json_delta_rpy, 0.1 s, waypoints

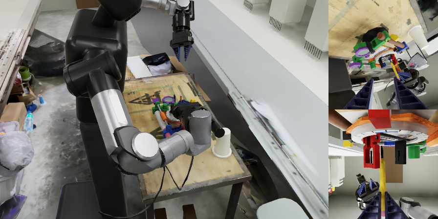R 297 -36 194, -5 94 -35, -100 -6 -2, 7. L 348 252 239, -5 -72 -69, 86 -38 34, 30. Camera 113 -981 905, 9 78 -62, 99 -12 0

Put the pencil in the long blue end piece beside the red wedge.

{"right": {"position": {"x": -8.4, "y": -6.4, "z": 38.0}, "rotation": {"roll": 0.5, "pitch": -0.5, "yaw": 0.5}, "grip": 0.00}, "left": {"position": {"x": -0.4, "y": 0.2, "z": -0.3}, "rotation": {"roll": 0.0, "pitch": 0.1, "yaw": 0.2}, "grip": 0.31}}
